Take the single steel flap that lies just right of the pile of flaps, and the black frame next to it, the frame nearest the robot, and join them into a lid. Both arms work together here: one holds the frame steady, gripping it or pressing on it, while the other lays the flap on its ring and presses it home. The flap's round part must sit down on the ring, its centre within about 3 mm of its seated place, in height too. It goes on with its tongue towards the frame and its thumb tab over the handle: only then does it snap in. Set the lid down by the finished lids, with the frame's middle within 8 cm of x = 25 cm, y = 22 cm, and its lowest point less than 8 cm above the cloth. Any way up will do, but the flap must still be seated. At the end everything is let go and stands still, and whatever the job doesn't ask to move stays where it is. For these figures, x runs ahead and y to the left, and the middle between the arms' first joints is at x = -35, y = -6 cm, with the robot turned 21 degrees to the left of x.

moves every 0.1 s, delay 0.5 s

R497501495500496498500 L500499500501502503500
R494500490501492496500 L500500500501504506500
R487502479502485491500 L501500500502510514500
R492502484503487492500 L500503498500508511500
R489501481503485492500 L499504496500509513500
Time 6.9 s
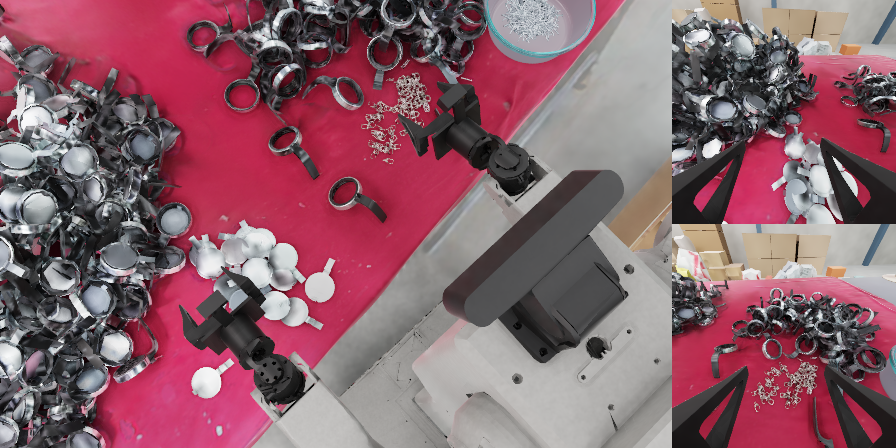C576 R533805375438534570575500566089e636797253 L442806292437536569573497568089e555797180

R493500487503489493500 L500501499501506509500
R483503471502479489493 L501500500502512517500
R477505461504471484493 L502499500503517525500
R470508452505463479492e537491588 L502502499503520530495
R467508447506458477500e528490606 L500502498503520530495
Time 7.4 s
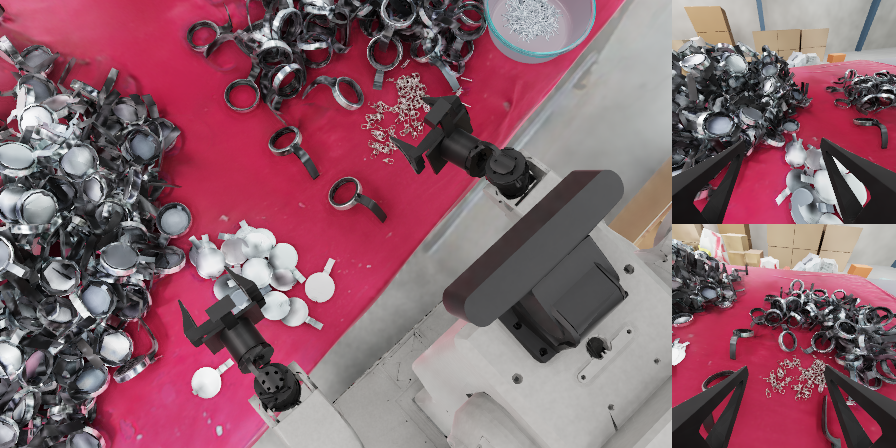C576 R529808367430541559562492578089e644796260 L443805292440523577580506560089e551796173

R464512440506454474493e514488621 L501501500503521529500
R462516434507450471495e497487634 L499497502504521530500
R462521431508446469493e477485642 L498496502505520530500
R462525429509443466495e454484646 L499497502505520530500
R462534425510440463493e432483646 L499497502505520530494
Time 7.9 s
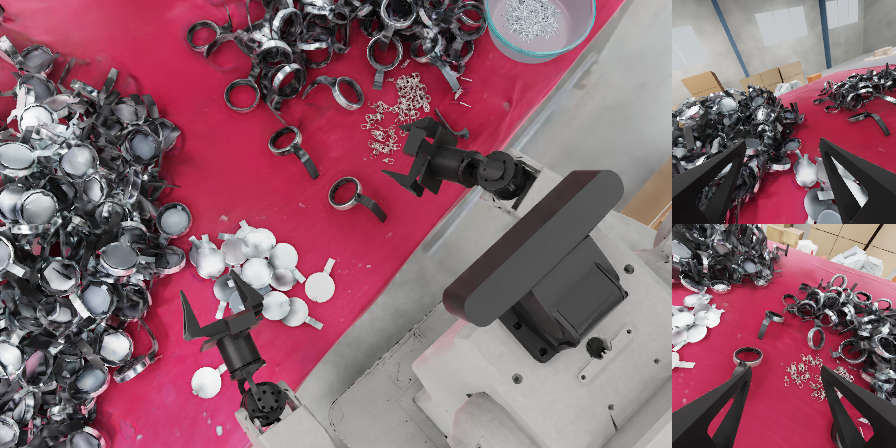C576 R521812353423553536531483593079e654794277 L445803294458497591585535541086e539794163

R461541418511435460495e408482644 L498496503505520529494e423482494
R459550412512431457493e386482638 L497495503506520529495e380450478
R458560408513426454495e364481631 L501496500505524535500e358430478
R460568409514425452493e352481618 L502498496506528541500e352421487
R461576409516423451500e341481605 L499497493507531545500e355419498
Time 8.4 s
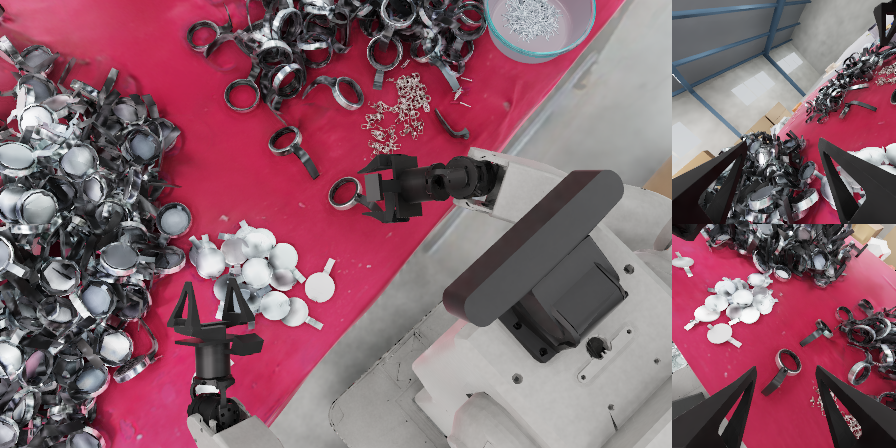C576 R508814333426567504485477596068e652793305 L447802294501477597565574517083e517793161

R466574418516428453500e345482591 L497495489507530542500e370422502
R471572427517432456500e351482578 L495497485506528539500e385426504
R476564439517439460500e365482567 L492498481504523532500e408436503
R483554452516446465500e381482558 L489498480502518525500e430447501
R488545467516455469500e398481550 L487498482501513518500e451460500
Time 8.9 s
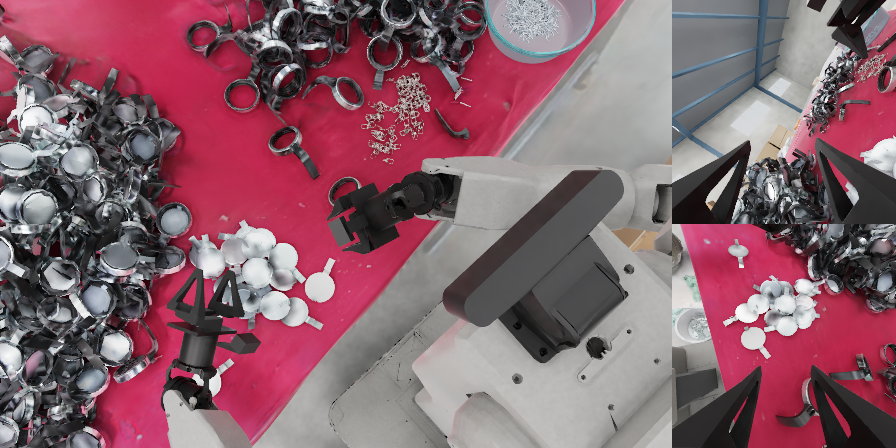C576 R497819316437576482452480585056e638794322 L449801298523474594546588513076e494787160

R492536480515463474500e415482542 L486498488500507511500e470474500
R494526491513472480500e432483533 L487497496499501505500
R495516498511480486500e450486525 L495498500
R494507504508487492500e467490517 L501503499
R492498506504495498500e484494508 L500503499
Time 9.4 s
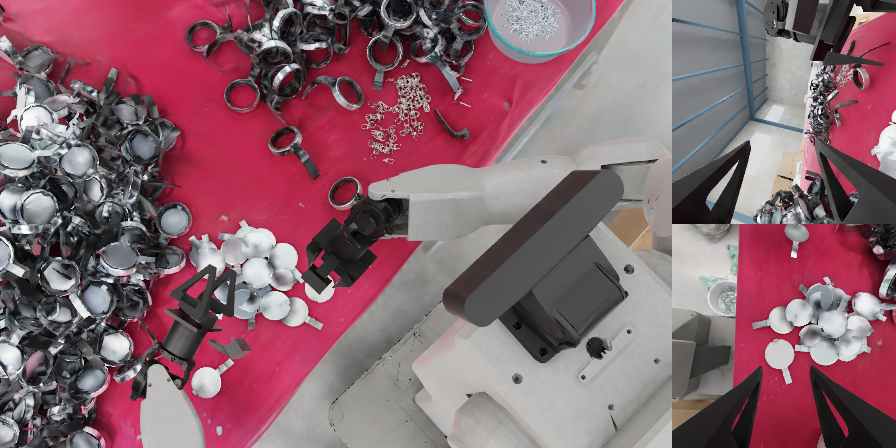C576 R492831300462587467423490563055e619794334 L452800297550480584521597511076e469774160

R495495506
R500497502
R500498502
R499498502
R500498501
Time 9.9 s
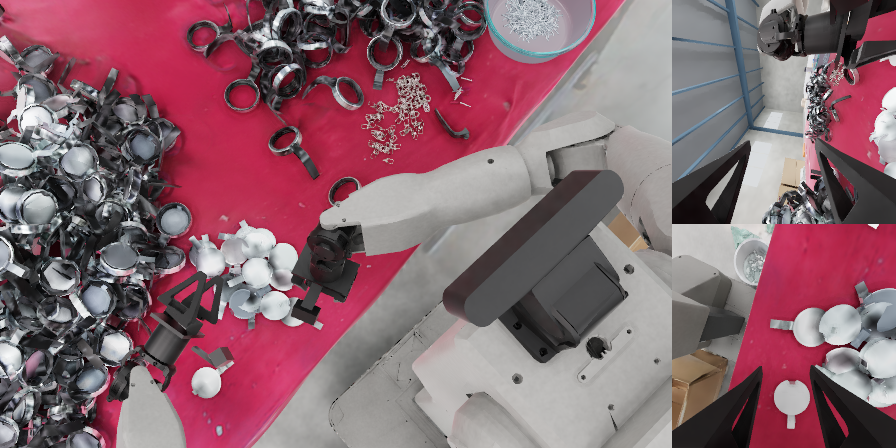C576 R490840295490595471407501537055e600790342 L448799295554484582514598510076e462768160

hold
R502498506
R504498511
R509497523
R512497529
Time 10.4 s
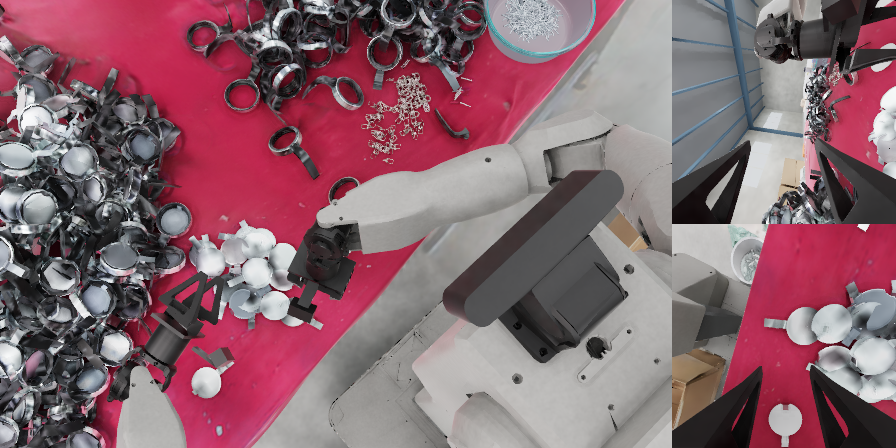C576 R490839295489595472407500537055e599790343 L448800295554484582514599510076e462768160

R511499526
R509501521499500500500e514498503
R507501517e512499501
R506502513
R507503510
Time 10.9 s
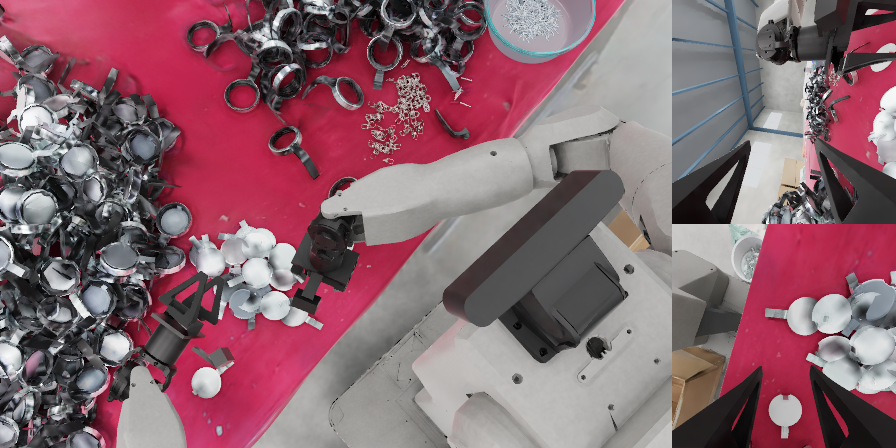C576 R492838300489595472407500537055e602789344 L448800295554484582514599510076e462768160

R506502509
R505502509
R502500506
R502501504
R502501505
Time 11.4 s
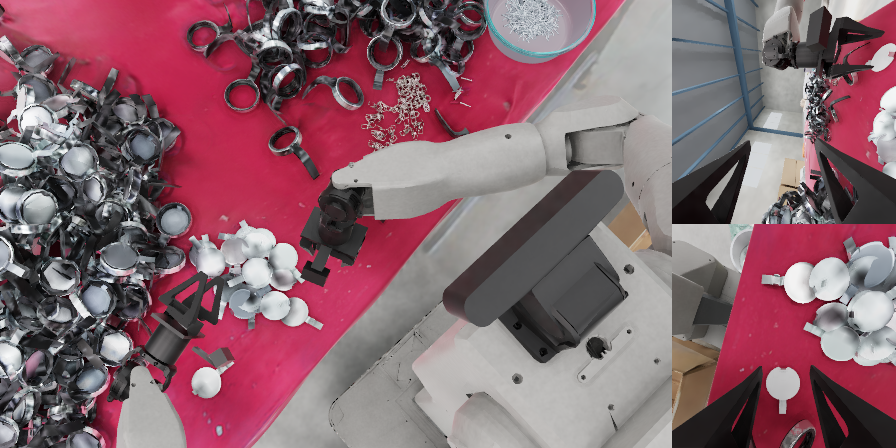C576 R495838310489595471407500537055e607787347 L448800295554484582514599510076e462768160

R503502507
R503502508
R502501504
hold
hold
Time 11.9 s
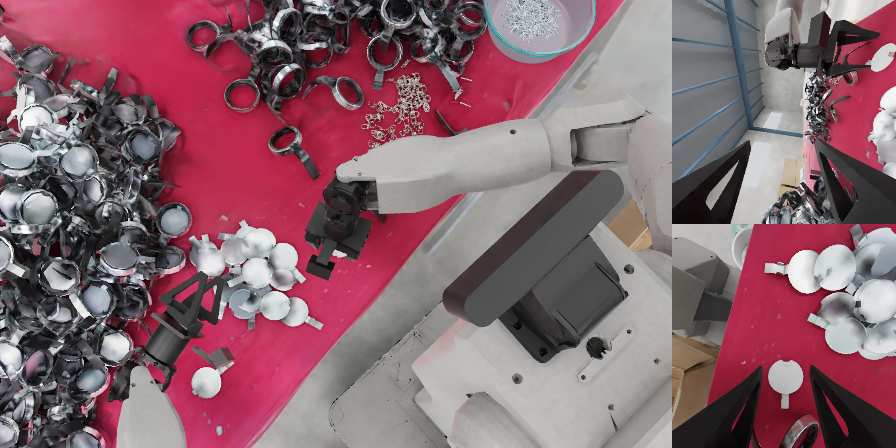C576 R497838313489595471407500536055e609786348 L448800295554484582514599510076e462768160

hold
R499504499499500501487
R499508499499500501487
R499512498498501500479
R499512497498501500486
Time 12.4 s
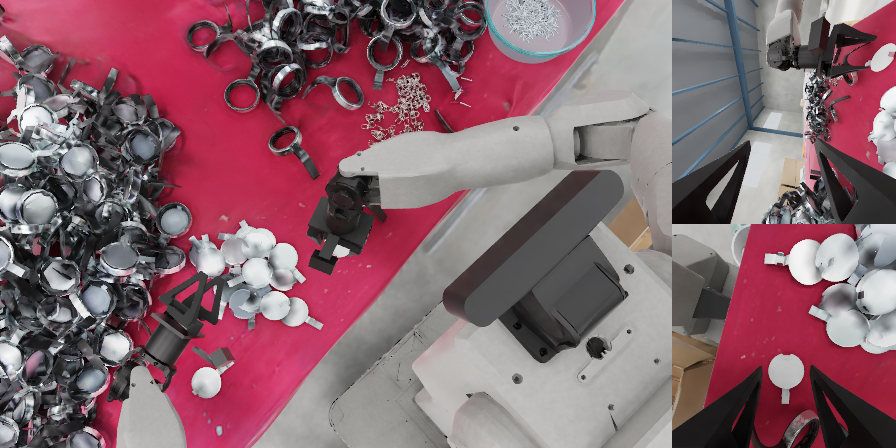C576 R498839315489595471407501537055e611786349 L448800295554484582514599510076e462768160

R499510497499500500493
R498508496
R498507497
R498506497
R499508496
R499507496
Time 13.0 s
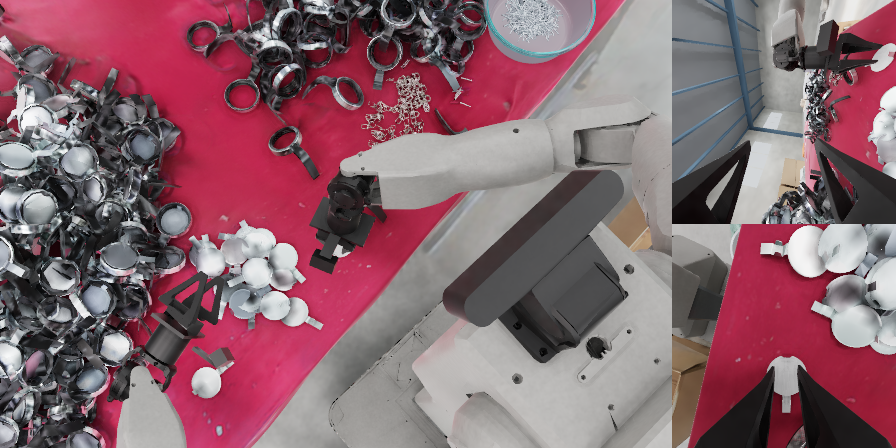C576 R498843316489595470407501538026e611787348 L448800295554484582514599510076e462768160

R500504496499500500473
R500501498500500500473
R500500499500500500487
R499500499500500500493
R499500499500500500493
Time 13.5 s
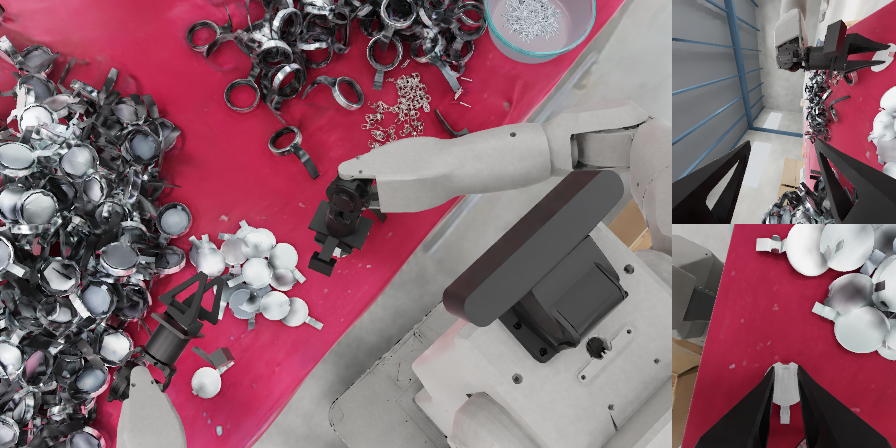C576 R497846315488594469407501538026e611788346 L448800295554484582514599510076e462768160

R499500499500500500493
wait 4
R499494498
R498489495
R496474492495504500493 Le489489500
R492460489489508500493 Le486486500
R489458500478517501493 L497497500
R490464509470524500493 L493492502
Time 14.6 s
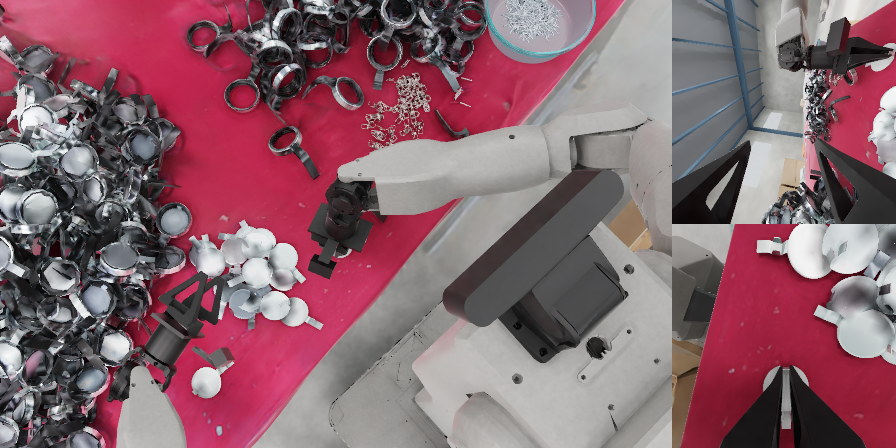C576 R497847314488594469407501538008e611788346 L448800295554484582514599510076e462767160

R497477513468527498493 L503498505501500500500
R502487511467526497493 L512505506500502501500e490493505
R501488510466525498493 L520506515500503503500e490498511
R497486509466525499493 L524502523501504506500
R495486511466526499493 L526496532503504508500
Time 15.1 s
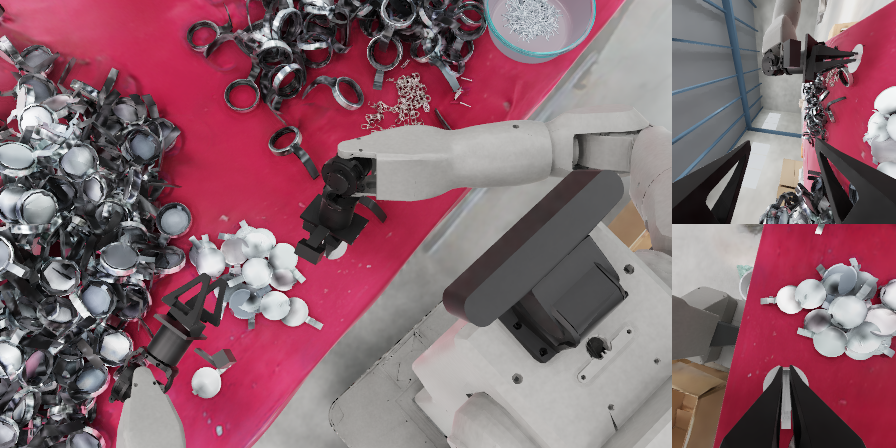C576 R492829312480584450415511552008e611790343 L448800295555485582513599509076e459765160

R495486512466526499493 L536500536503506508500
R495488511465525499493 L542504537503506507500e496514530
R495487511465525500493 L542505537503506507500e494511531
R493485514464527500493 L538502537502506508500
R494485515464527500493 L532497538503506509500
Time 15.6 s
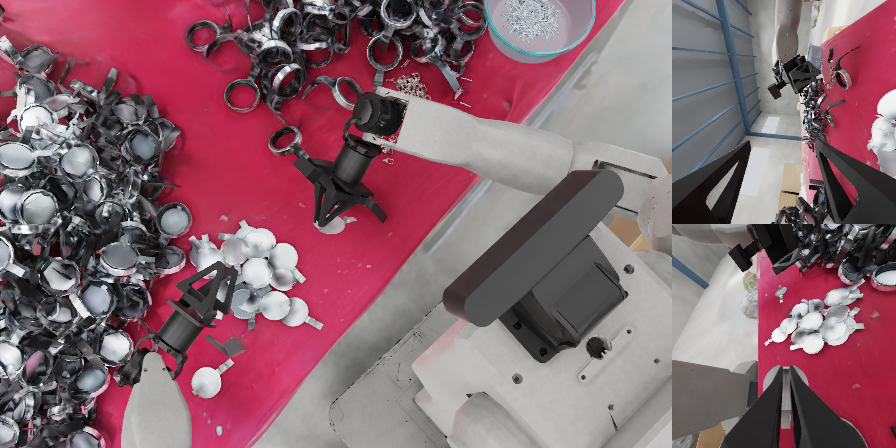C576 R490817323451548427447550568008e617798325 L455802301559489580507599509076e457766165

R497485521465527499493e524499480 L533498534504506507500
R499482531462530498493e512502462 L534503530502505506500e493504530
R500485525466525499493e507502462 L525503520501503503500e489497522
R501490517471520499493e504502464 L513502512500503503500
R500495506481512500493e501501474 L498496508
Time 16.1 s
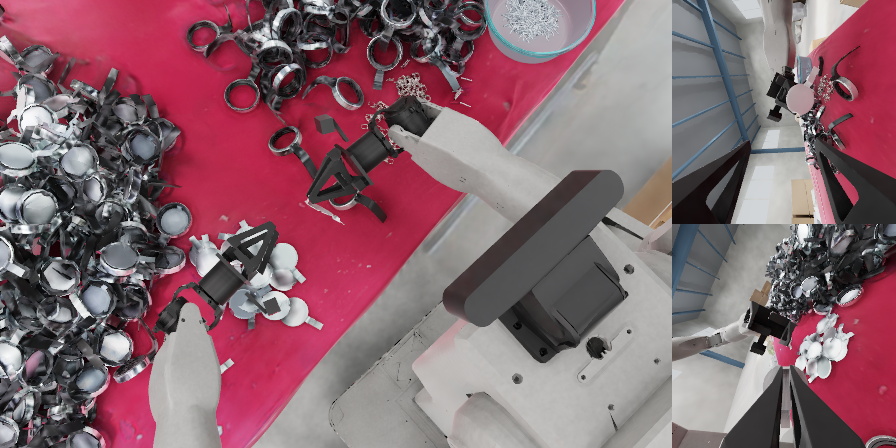C576 R486810330422509439473584547008e616805300 L473805319568496573494599511076e457773178

R501498499492505500493 L498499503
L501502499
R501496503 L502504498
R501497503 L502504498
R500498502 L502503498
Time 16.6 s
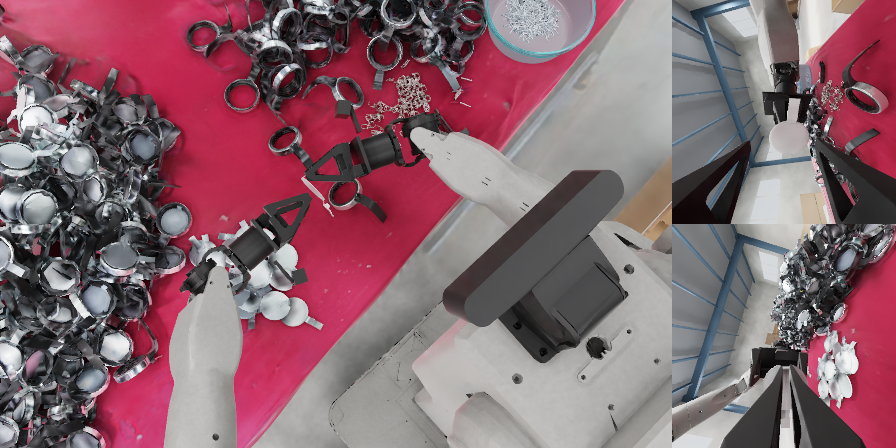C576 R485805340407493465486597518008e620805292 L485805330573499568488598515076e455776189

R500499501 L501503499
hold
hold
hold
hold
